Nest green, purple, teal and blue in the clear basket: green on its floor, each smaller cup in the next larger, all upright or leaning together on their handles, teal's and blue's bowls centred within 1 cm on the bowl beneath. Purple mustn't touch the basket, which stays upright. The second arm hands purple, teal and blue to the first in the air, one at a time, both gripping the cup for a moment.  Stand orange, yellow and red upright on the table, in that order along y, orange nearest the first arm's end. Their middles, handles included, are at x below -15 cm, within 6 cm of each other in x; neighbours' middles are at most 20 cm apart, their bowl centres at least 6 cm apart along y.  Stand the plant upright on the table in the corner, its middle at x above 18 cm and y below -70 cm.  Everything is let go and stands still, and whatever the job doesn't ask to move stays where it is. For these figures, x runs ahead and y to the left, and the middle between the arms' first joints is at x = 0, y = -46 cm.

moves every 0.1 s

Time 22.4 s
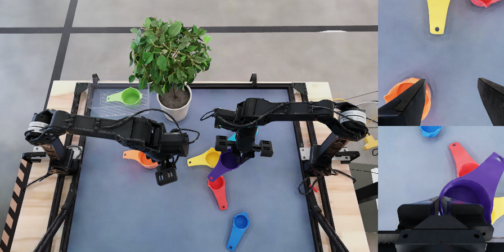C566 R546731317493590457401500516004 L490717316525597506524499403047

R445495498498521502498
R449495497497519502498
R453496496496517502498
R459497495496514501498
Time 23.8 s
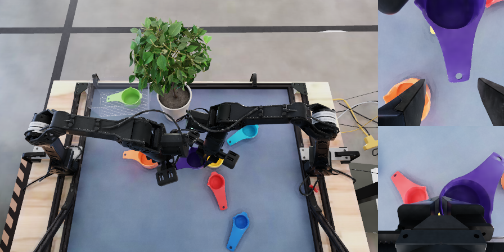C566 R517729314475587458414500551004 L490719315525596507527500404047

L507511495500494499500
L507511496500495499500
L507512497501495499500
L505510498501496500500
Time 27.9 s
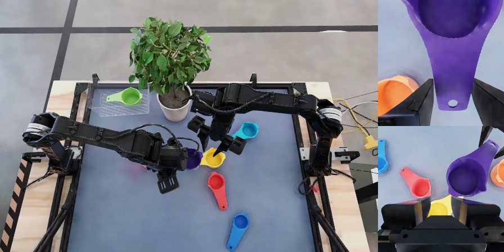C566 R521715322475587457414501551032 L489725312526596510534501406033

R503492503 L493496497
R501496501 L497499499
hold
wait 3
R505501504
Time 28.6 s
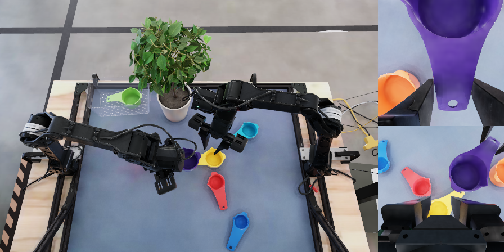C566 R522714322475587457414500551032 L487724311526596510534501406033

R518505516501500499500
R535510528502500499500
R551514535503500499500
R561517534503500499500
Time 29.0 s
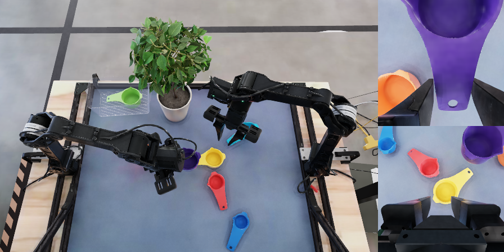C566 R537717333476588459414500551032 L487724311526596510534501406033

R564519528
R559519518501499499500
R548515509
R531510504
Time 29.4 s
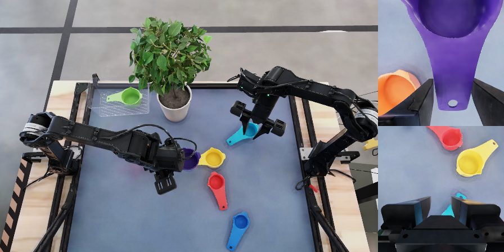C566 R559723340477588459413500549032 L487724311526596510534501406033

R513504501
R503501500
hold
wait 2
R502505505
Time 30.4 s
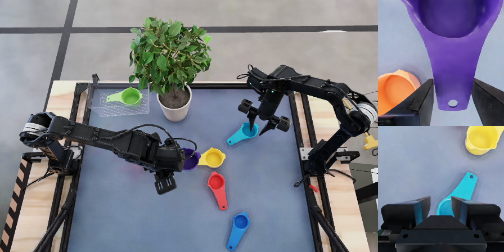C566 R568736349477587457412500548032 L487724311526596511534501406033

R519526514
R509511505
R502502501
hold
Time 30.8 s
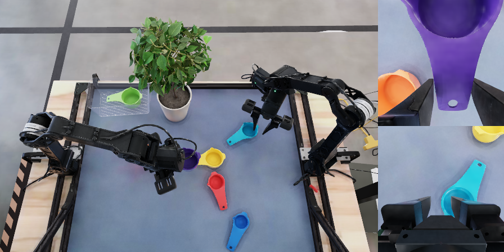C566 R571741352476587456412500547032 L487724311526596511534501406033

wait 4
L497498504
L488495514500501502490
L475489528500503503490
L460485537500504504490
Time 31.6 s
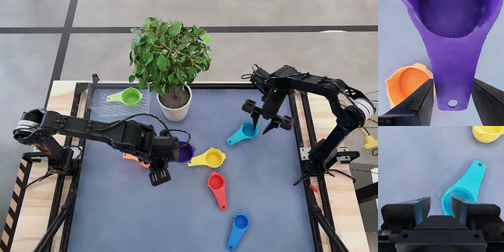C566 R571741352477587456412500547032 L481721319524597510533502406033

L447483542500505504490
L436485541500505504490
L428488536500506504490
L424493528499506504490
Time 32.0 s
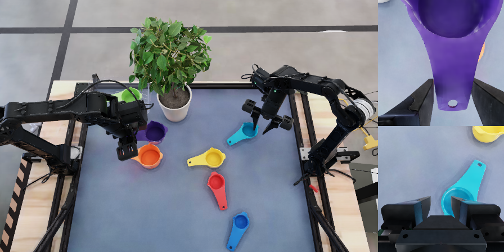C566 R571741352477587456412500547032 L455714335519598508527502404033

L424498517499506503490
L428503507499506502490
L436506497498506501490
L447509492498506501490
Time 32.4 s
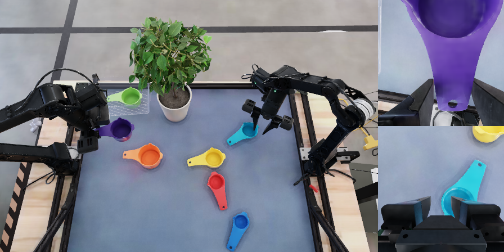C566 R571741352477587456412500547032 L427715337518598503519500402033

L458510489499505500490
L471509489499503500490
L483506492
L494503497
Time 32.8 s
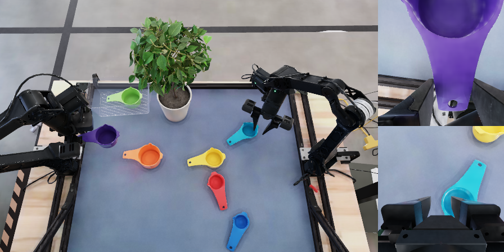C566 R571741352477587456412500547032 L417717334518598501516498401033

hold
hold
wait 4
L501499502
L507495509500501500490
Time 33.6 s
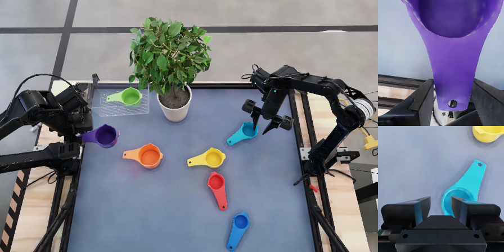C566 R571741352477587456412500547032 L417717335519598501516498401033

L515491521501502499490
L521489533501503498490
L523489544500503498490
L522491555500503498490
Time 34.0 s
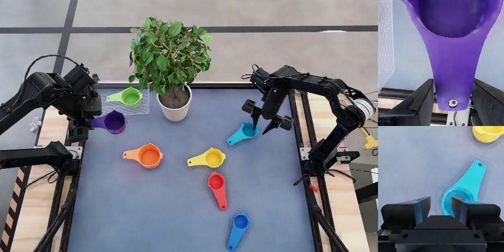C566 R571741352477587456412500547032 L425713349521598500512498401033

L519495564501503498490
L513500569502503498490
L506506570502503498490
L499510566502502498490
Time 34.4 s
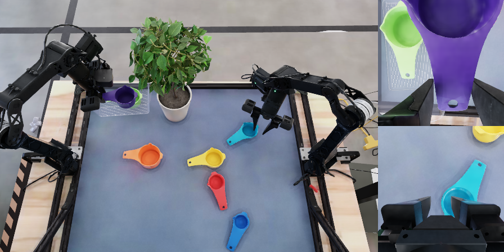C566 R571741352477587456412500547032 L430715375523597500508498400033

L495511558502502498490
L493510545502501498490
L495508527
L498503511
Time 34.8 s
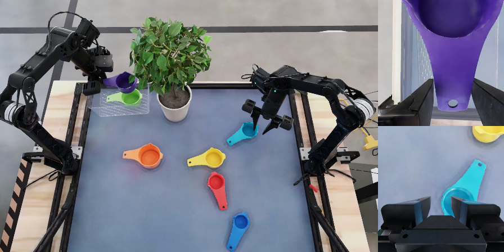C566 R571741352477587456412500547032 L428719390526597501507499400033

L500501503
hold
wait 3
R500502500 L500506500
R500505500 L500512500
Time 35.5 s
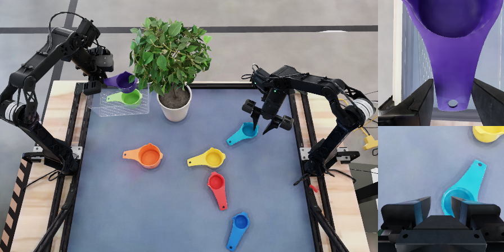C566 R572741351477587456412500547032 L428720391526597501507499400033

R500506500 L500515500
R500506500 L500515500
R500505500 L500513500
R500505500 L500513500
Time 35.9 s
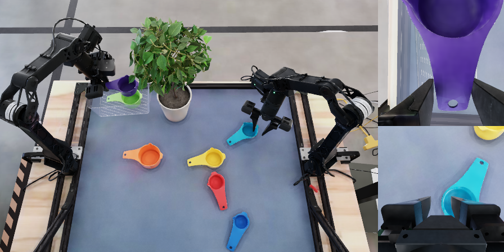C566 R571743352477587456412500547032 L428726391526597501507499400033

R500505500 L500513500
R500506500 L500515500
R500506500 L500515500
R500507500 L500515500
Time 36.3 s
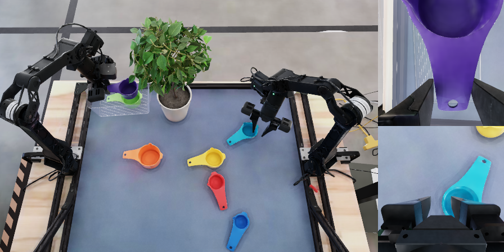C566 R572746351477587456412500547032 L428731391526597501507499400033

R500507500 L500515500
R500507501 L500515500
R500504501 L500510500
R500505499 L500510500
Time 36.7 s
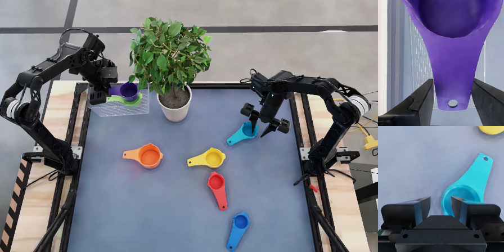C566 R572748351477587456412500547032 L428736391526597501507500400033

R500507499 L500513500
R500506500 L500513499
R500505501 L500511500
R500507500 L500511499
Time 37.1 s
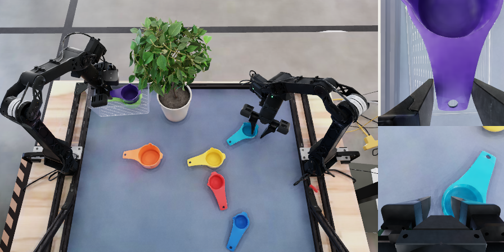C566 R572750351477587456412500547032 L428741391526597501507500400033

R500508500 L500511500
R500508500 L500509500
R500504500500500500468 L500505500501500500514
R500501499499500500469 L501502499501500500512
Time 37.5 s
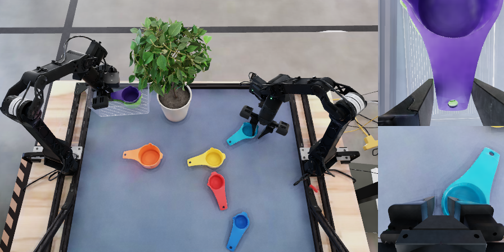C566 R572753351477587456412500547012 L428744391526597502507500400038

R500500500499500500481 L500500499500500500511
hold
hold
hold
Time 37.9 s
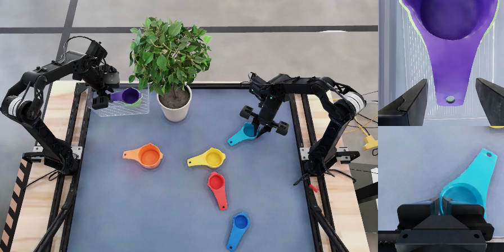C566 R571753351477586455412501547004 L428744391526597502507500400044

hold
R500494500 L500494500
R500488500 L500489500
R500488500 L500487500
R500488500 L500487500
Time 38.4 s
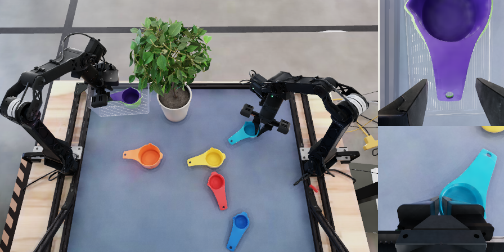C566 R572749351477586455412501547004 L428740391526597502507500400044

R500486500 L500486500
R499484500 L500485500
R500485500 L499485500
R500491500 L500491500
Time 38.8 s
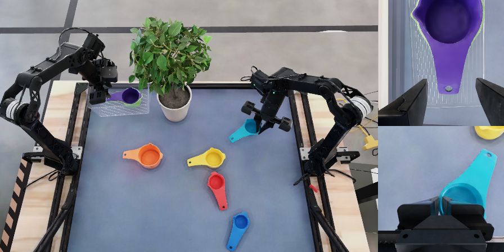C566 R572744351477586455412501547004 L428734391526597502507500400044

R500491500 L500490500500500500505
R500487500 L500487499500500500505
R500484501 L500485499
R500485500 L500485500
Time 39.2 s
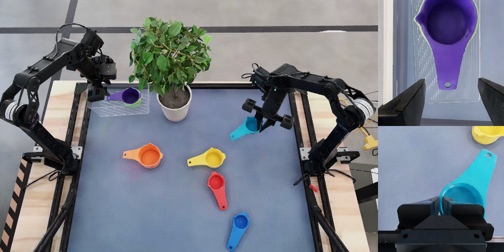C566 R571739352477586455412501547004 L428730391526597502507500400048

R500485500 L500485500
R499487500 L499487500
R500493500 L499493500
hold
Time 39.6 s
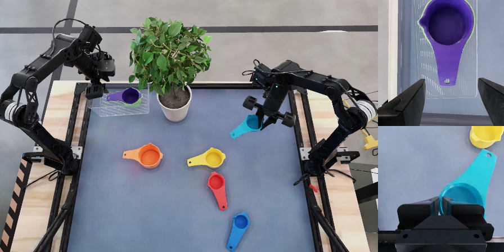C566 R571735352477586455412501547004 L428726391526597502507500400048

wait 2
R498500500
R493501499501501499498
R485501499502503499498
R477500497502505499498
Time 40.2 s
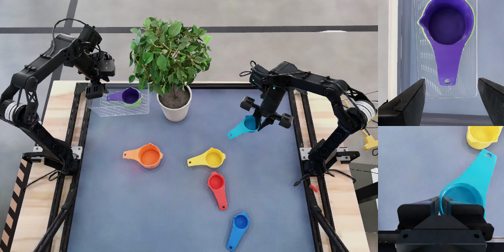C566 R568735351477587457413501549004 L428726391526597502507500400048

R470500496503506499498
R465499493503507499498
R461498489502507499498
R458497485501508500498
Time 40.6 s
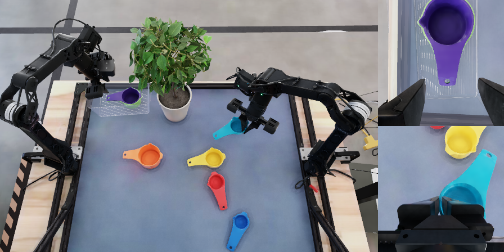C566 R554735348475589463418501557004 L428726391526597502507500400048

R456496481500509501498
R457495477499508502498
R459494474499508502498
R463493472498507503498
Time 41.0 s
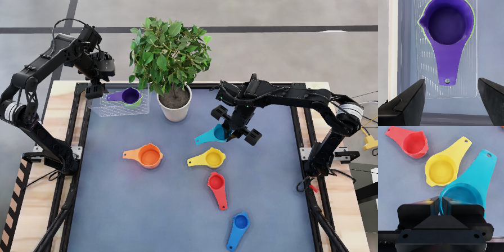C566 R537733338469589466425499566004 L428726391526597502507500400048

R468493473497506503498
R474494476497505502498
R480495481497504501498
R489497488498503501498
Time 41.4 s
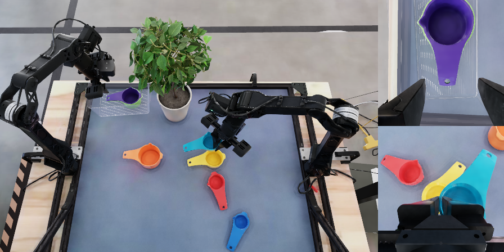C566 R528732330465587466430500571004 L428726391526597502507500400048

R495498496
hold
hold
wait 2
L503500496500501500500
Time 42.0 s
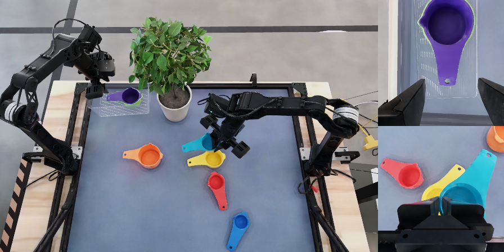C566 R527731329464587466431500572004 L428726391526597502507500400048

L510499487499503500500
L519497472498506500500
L526495458497508499500
L527496446496510500500
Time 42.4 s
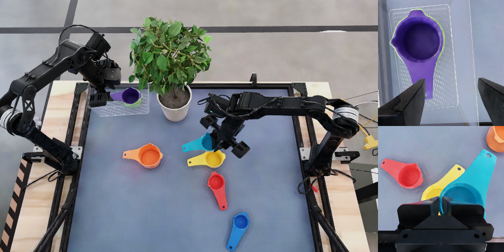C566 R527731329464587466431500572004 L435724378526597497498498400048

L525497436495511500500
L520497429495513501500
L513499425495514501500
L504501425495514502500
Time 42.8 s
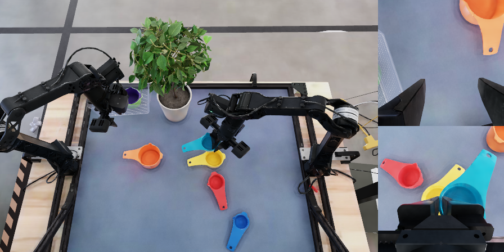C566 R527731329464587466431500572004 L442722350523596487480491402048

L495503429495514502500
L487505435496514503500
L482506443497512503500
L480506453497511503500
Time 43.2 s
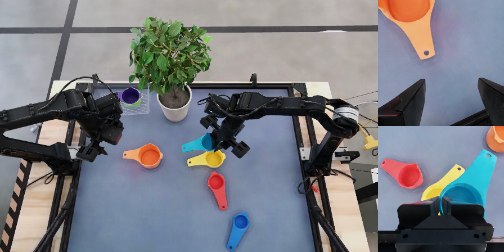C566 R527731329464587466431500572004 L436724326516596479464486408048

L481506465498509503500
L485505475499507502500
L490503486499504501500
L496502495
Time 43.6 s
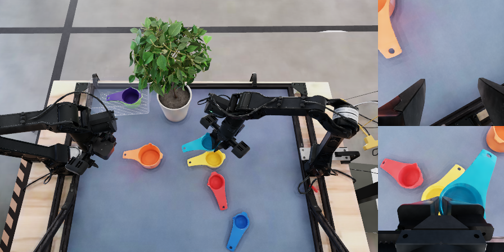C566 R527731329464587466431500572004 L431725317512596476457483411048

hold
hold
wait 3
L503499501
L512494504501497500500
